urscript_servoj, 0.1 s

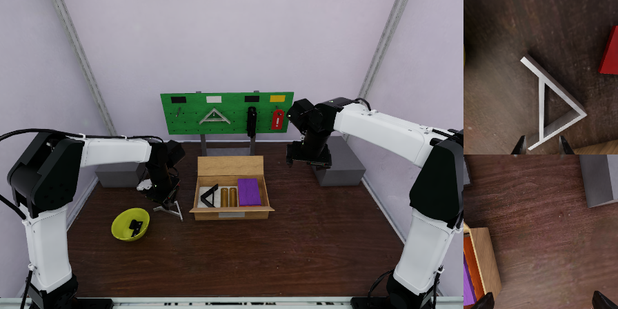R joints 30 105 98 -69 11 38, 362 -237 186, 30 -6 -95, -17 -98 1, 84. L joints -29 113 80 -57 2 -98, 314 219 51, -1 -3 -100, 93 -36 0, 28. Camera -162 2 664, 77 0 -63, 0 -100 0
servoj([0.5156, 1.8250, 1.7163, -1.2128, 0.1982, 0.6610]) # right
rq_move(28) # right
servoj([-0.5088, 1.9688, 1.3989, -0.9902, 0.0331, -1.7184]) # left
rq_move(178) # left

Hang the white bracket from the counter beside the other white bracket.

rq_move(30) # right
servoj([-0.4979, 1.9972, 1.3653, -0.9371, 0.0299, -1.6968]) # left
rq_move(174) # left
